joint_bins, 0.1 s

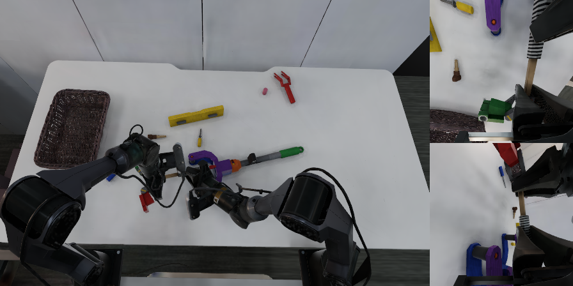R joints 61 120 -38 17 -54 -79, 255 70 89, 61 68 -41, 50 8 86, 17. L joints -30 99 -50 0 45 45, 240 164 86, -1 0 -100, -97 -25 1, 20. Camera -9 15 903, 41 -3 -91, -1 -100 3

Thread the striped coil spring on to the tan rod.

128 128 128 128 128 128 0 128 128 128 128 128 128 0
